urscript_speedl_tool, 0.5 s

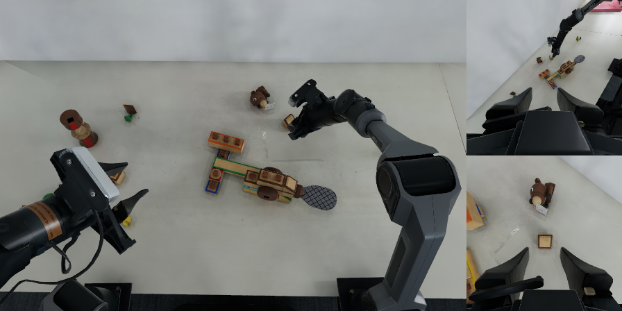R 180 792 467, -34 87 36, 73 0 68, 55. L -162 481 175, 46 64 62, 61 27 -74, 45. Camera 849, 0 91 42, 100 0 0

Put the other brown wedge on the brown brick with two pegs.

speedl(in_tool([0.003, 0.001, 0.034, -0.01, 0.02, 0.01]), a=5) # right
rq_move(112) # right
speedl(in_tool([0.000, 0.000, 0.000, 0.00, 0.00, 0.00]), a=5) # left
rq_move(138) # left
